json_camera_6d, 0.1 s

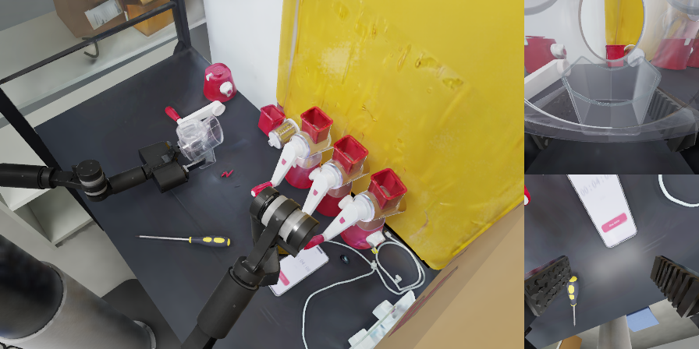R 5 197 856, 0 53 85, 11 84 -53, 80. L -195 -62 1107, 82 -38 43, 56 71 -43, 68. Camera 947, 1 -53 -85
{"right": {"position": [0.005, 0.197, 0.856], "rotation": [0.993, -0.098, 0.058, 0.114, 0.839, -0.531], "gripper": 0.080}, "left": {"position": [-0.195, -0.062, 1.107], "rotation": [0.143, -0.594, -0.792, 0.555, 0.710, -0.433], "gripper": 0.068}}

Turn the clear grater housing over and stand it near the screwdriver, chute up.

{"right": {"position": [0.005, 0.197, 0.856], "rotation": [0.993, -0.098, 0.058, 0.114, 0.839, -0.532], "gripper": 0.080}, "left": {"position": [-0.195, -0.062, 1.107], "rotation": [0.144, -0.594, -0.792, 0.555, 0.711, -0.432], "gripper": 0.028}}
